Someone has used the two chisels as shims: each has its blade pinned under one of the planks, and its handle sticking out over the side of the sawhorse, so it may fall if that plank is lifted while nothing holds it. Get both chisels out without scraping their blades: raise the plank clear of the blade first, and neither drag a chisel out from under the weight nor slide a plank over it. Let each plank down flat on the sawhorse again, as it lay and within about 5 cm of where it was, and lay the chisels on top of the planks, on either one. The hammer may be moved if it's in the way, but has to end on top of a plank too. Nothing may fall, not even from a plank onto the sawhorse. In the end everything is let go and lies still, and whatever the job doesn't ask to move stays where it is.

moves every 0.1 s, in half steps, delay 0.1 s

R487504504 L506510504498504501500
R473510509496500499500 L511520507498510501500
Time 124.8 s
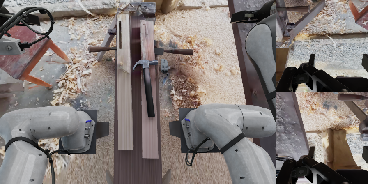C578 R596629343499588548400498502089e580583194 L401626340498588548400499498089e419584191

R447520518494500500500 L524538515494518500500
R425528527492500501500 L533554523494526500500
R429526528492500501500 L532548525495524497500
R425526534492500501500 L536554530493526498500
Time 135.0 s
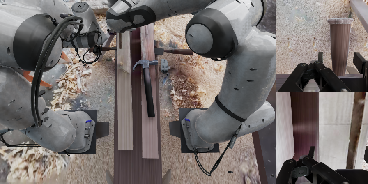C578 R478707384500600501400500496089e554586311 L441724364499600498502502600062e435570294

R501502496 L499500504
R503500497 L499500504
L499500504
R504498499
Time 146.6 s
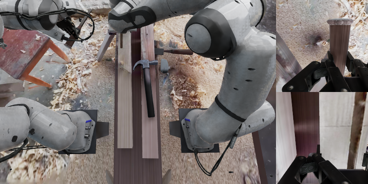C578 R479709386499600502400499499073e554586311 L416687364500600501412500547029e412557264

R493518473495494497515
R504510469492494494506
R511502465492494494500
R513480464491492492500
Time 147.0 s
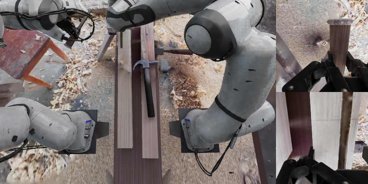C578 R476705387497600504400497500089e554585310 L416687364500600501412500547029e412557264

R513460462491492492500
R514470459489490493500
R519466458489488491500
R528466459489486491500
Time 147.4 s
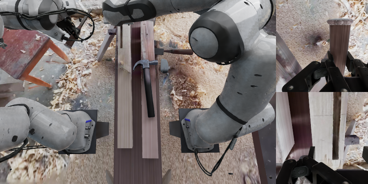C578 R475692387497600505400496502089e555580306 L416687364500600501412500547029e412557264

R531478460487484492500
R553482457487476492500 L511500496499498498490
R573488452489470491500 L523498492499496498490
R582496449489466491500 L528498490500494500490
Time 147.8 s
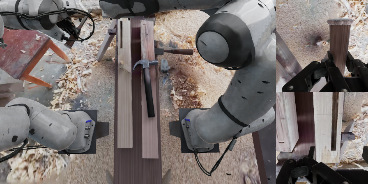C578 R478681387496600505400497497089e558575302 L417687364500600500412500547029e412557264

R600514439489462491500 L545498485500490500490
R610530433489458491500 L561498480500486500490
R619542428489454491500 L571498472500484500490
R595548436491462492500 L557498475501486497490
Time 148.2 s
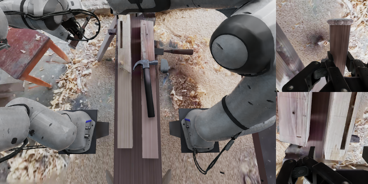C578 R490677384497600503401498484089e563570296 L424687363499600500410500543029e413557264

R593550437492462494500 L563496468501486497490
R593550437492460494500 L570494464501482497490
R603552436492454494500 L585494459501480497490
R585548444494462496500 L569494462501484497490
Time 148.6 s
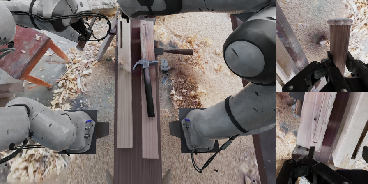C578 R501677380498600503405499470089e567565290 L434687360499600499407499537029e414557263

R588546443494462496500 L571494461501484497490
R591546438494460496500 L571494461501482497490
R600546435492456496500 L583494457501480497490
R582546443492462496500 L566496463501484497490
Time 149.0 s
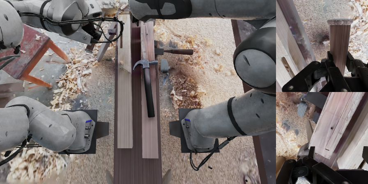C578 R512678377498600503410500457089e570562283 L445686356499600499405499530029e415557262

R586544443494462496500 L569496462501482497490
R588546443494458496500 L571496461501480497490
R598548440494454496500 L581494460501478497490
R602550440494452496500 L591494457501478497490
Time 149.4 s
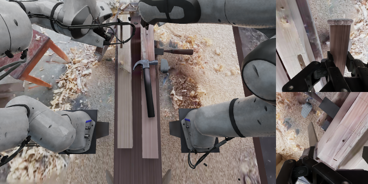C578 R522679374499600503416500446089e572560278 L454686353499600499403499524029e417556261

R600550441494452496500 L593494456501478497490
R597552442492452496500 L593494458501478497490
R594556441492448496500 L591500463501478497490
R595562443493446498500 L592506467502476499490
